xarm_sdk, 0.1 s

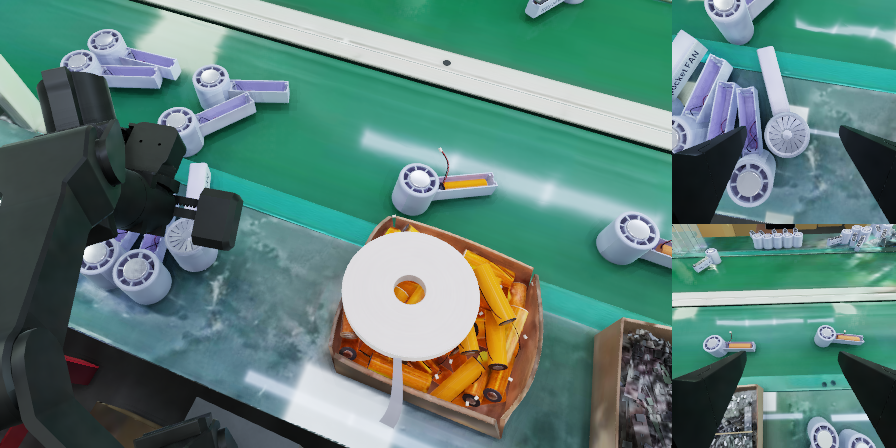R 353 -311 279, 75 0 -66, -1 -100 -2, 86. L 245 473 105, 39 7 -92, 19 -98 0, 86. Camera 58 190 614, 43 18 -88, 38 -92 0
right.set_servo_cartesian([352.7, -310.8, 279.5, -178.6, -48.6, -1.9])
right.set_gripper_position(849)
left.set_servo_cartesian([245.1, 473.2, 105.0, 179.7, -23.2, 10.9])
left.set_gripper_position(850)

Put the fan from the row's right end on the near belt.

right.set_gripper_position(850)
left.set_servo_cartesian([236.1, 477.2, 97.0, 178.8, -22.4, 12.2])
